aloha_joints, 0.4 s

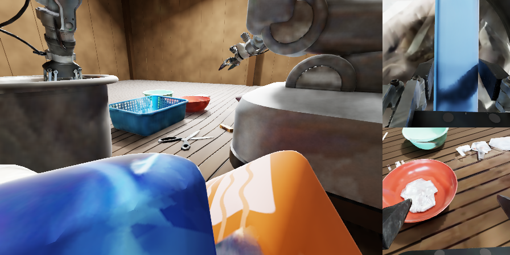R joints -109 51 48 119 51 -19 16, 382 -437 292, 80 -15 -58, -19 -98 -1, 101. L joints -41 -31 122 -84 -120 18 -9, 515 450 222, 38 0 -93, 0 -100 0, 50. Camera -153 670 330, 55 -76 -35, -81 -59 0
[-0.715, -0.548, 2.137, -1.463, -2.099, 0.306, -0.152, 0.49, -1.903, 0.892, 0.832, 2.077, 0.897, -0.339, 0.286, 1.00]

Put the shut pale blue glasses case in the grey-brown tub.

[-0.670, -0.544, 2.101, -1.444, -2.086, 0.304, -0.149, 0.07, -1.903, 0.892, 0.832, 2.077, 0.897, -0.339, 0.286, 1.00]
